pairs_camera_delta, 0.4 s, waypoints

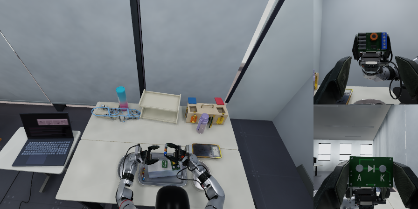R 53 230 810, -82 -45 -36, 9 -72 69, 56. L 6 257 844, 81 -36 -45, -7 72 -69, 66. Camera 1052, 0 -68 -73

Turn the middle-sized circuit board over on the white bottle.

R: position x=-13 y=+18 z=+19 rotation rx=-1.1 ry=+11.5 rz=-10.9 grip=-12 | L: position x=-83 y=+26 z=+28 rotation rx=-5.3 ry=-27.5 rz=+5.8 grip=+1
